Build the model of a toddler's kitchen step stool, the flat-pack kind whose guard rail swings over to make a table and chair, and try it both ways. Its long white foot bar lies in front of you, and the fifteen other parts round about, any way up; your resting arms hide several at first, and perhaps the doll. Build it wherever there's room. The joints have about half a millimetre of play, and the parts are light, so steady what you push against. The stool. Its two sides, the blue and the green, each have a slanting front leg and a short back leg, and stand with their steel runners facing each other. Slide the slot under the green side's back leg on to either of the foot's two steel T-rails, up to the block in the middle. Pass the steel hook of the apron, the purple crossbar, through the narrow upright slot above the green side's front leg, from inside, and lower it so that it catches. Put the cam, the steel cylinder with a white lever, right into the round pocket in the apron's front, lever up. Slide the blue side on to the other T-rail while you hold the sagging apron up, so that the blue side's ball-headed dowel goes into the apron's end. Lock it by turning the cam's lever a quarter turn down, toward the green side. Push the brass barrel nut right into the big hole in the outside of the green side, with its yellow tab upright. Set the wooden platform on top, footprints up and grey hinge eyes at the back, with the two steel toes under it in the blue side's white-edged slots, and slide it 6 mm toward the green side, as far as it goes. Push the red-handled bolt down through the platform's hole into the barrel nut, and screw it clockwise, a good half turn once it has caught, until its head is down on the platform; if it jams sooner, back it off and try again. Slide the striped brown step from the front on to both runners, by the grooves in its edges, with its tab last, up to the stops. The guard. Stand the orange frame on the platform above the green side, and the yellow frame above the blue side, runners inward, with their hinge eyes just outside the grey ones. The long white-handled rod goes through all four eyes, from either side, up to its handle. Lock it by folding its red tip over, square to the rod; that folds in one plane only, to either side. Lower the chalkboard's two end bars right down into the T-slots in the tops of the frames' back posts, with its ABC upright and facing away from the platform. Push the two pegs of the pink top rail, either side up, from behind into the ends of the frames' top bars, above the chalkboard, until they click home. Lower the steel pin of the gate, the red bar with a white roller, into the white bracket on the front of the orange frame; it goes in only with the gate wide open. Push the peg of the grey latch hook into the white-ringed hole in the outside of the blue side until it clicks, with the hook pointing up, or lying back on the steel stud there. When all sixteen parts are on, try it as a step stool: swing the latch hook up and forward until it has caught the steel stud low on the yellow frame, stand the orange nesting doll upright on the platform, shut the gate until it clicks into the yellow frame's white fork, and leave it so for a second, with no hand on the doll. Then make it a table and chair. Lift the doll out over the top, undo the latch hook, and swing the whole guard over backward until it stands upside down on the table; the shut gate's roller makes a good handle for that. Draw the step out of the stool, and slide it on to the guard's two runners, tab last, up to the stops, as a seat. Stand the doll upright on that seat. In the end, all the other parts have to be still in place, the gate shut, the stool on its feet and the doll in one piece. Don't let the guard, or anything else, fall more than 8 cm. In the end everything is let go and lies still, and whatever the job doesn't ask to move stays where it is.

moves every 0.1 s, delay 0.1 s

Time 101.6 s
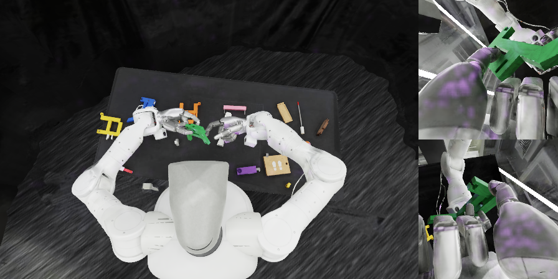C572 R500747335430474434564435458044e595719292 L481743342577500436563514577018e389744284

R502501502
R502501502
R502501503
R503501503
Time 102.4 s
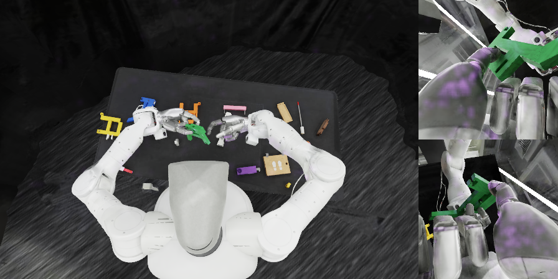C572 R502747337430474434564435458044e595719292 L481743342577500436563514577018e389744284

R502501502
R502501502e499495503
Re499495502
hold
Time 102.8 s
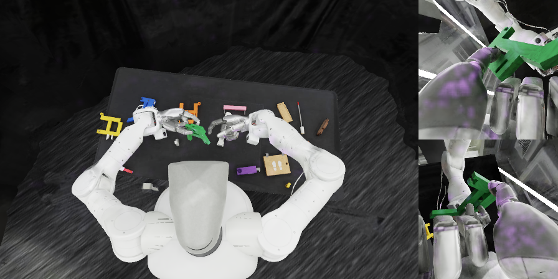C572 R503748338430473434564435458044e594719293 L481743342577500436563514577018e389744284

hold
hold
R499505501502500498500
R498511502504501496500
R497513503505501495500
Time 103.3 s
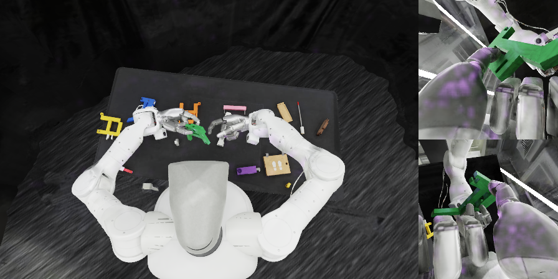C572 R503749338429476434562435457044e594718293 L481743342577500436563514577018e389744284

R498513504505501495500
R498513504504501495500
R498513504504501495500
R498513503505501495500
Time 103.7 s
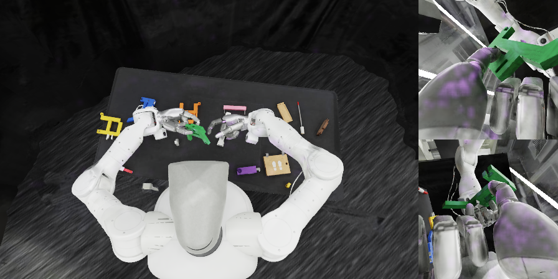C572 R502755340427486433557433452044e593719294 L481743342577500436563514577018e389744284

R499513503505501495500
R499513504505501495500
R499514504505500495500
R499514504505500495500
